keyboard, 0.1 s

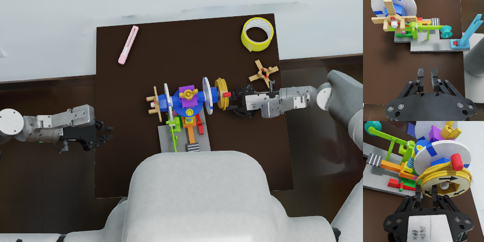R 129 1149 389, -95 31 3, -13 -48 86, 17. L -187 1099 293, 78 62 12, 15 0 -99, 13. Camera 1291, 0 96 28, 100 0 0

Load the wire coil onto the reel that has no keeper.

R> a2 x14
